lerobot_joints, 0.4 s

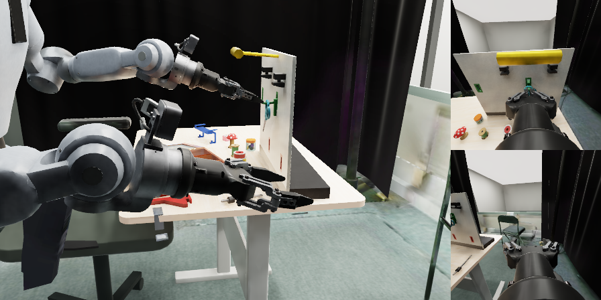R joints -75 77 30 116 13 -26 -7, 540 -206 171, 95 15 -26, 16 -99 -1, 90. L joints 56 -42 -12 -115 -58 29 -31, 599 270 221, 92 -7 -38, -8 -100 -1, 6. Camera 350 -734 406, 15 94 -30, 99 -15 0
{"right_j1.pos": -75.4, "right_j2.pos": 77.2, "right_j3.pos": 30.0, "right_j4.pos": 116.4, "right_j5.pos": 12.9, "right_j6.pos": -26.4, "right_j7.pos": -7.1, "right_grip.pos": 100, "left_j1.pos": 55.7, "left_j2.pos": -41.9, "left_j3.pos": -12.2, "left_j4.pos": -114.8, "left_j5.pos": -57.9, "left_j6.pos": 28.8, "left_j7.pos": -31.4, "left_grip.pos": 7}

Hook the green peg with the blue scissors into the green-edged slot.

{"right_j1.pos": -75.4, "right_j2.pos": 77.2, "right_j3.pos": 30.0, "right_j4.pos": 116.4, "right_j5.pos": 12.9, "right_j6.pos": -26.4, "right_j7.pos": -7.1, "right_grip.pos": 100, "left_j1.pos": 54.2, "left_j2.pos": -39.9, "left_j3.pos": -11.3, "left_j4.pos": -115.9, "left_j5.pos": -61.1, "left_j6.pos": 28.8, "left_j7.pos": -33.3, "left_grip.pos": 0}
